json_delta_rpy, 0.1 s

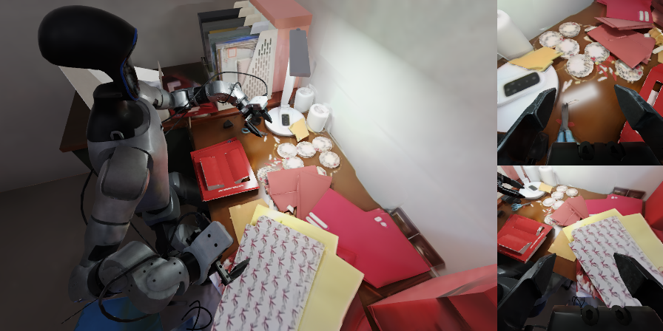R 160 -282 181, 75 33 -58, 37 -93 -5, 82. L 388 126 84, 54 -59 -60, -74 -68 0, 82. Camera 150 -427 647, 18 57 -80, 95 -30 0

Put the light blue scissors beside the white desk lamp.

{"left": {"position": {"x": -0.6, "y": 14.9, "z": -7.9}, "rotation": {"roll": 1.6, "pitch": 1.6, "yaw": 0.7}}}
